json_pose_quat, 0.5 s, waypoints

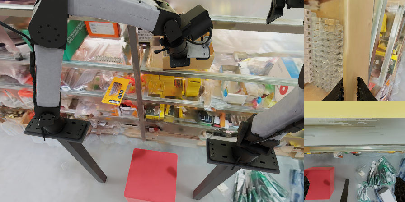R 276 -359 1013, 46 -2 -89, -1 -100 2, 94. L 289 -91 839, 59 -18 -79, -81 -17 -57, 14. Camera -243 -64 1243, 61 10 -78, 16 -99 0
{"right": {"position": [0.276, -0.359, 1.013], "rotation": [0.010, 0.971, -0.001, 0.239], "gripper": 0.094}, "left": {"position": [0.289, -0.091, 0.839], "rotation": [0.138, -0.706, 0.629, -0.295], "gripper": 0.014}}

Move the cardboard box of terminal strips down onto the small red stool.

{"left": {"position": [0.269, -0.094, 0.803], "rotation": [0.060, -0.747, 0.622, -0.227], "gripper": 0.012}}
